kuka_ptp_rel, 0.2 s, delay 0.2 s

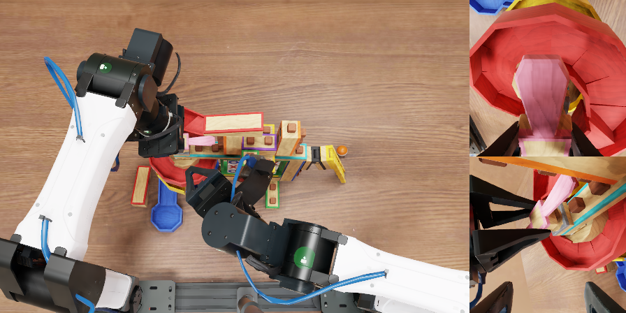R joints 73 74 57 -19 28 98, 193 88 262, 66 55 -51, -27 -47 -84, 49. L joints -16 92 90 -84 14 -108, 275 132 230, 1 -25 -97, 100 4 0, 31. Camera 26 42 910, 31 -2 -95, -1 -100 2

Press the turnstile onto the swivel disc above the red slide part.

R: GRIP(49.1)
L: PTP_REL {A1 -0.03, A2 0.38, A3 0.47, A4 -0.10, A5 -0.25, A6 -0.06}
L: GRIP(0.0)
